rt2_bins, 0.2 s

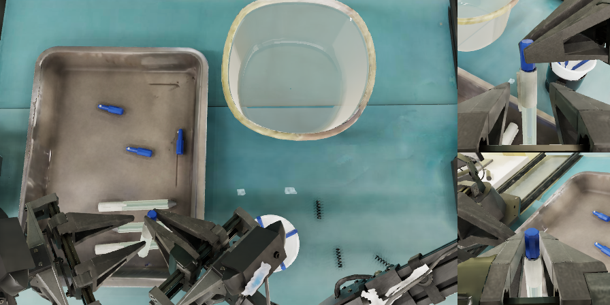R -78 85 206, 64 75 -17, 67 -65 -36, 10. L -94 118 189, 41 -85 -34, -88 -47 11, 31. Camera -157 -4 812, 26 0 -97, 1 -100 0

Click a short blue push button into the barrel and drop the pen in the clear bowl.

0 133 125 128 124 128 128 255 122 140 131 137 127 125 161
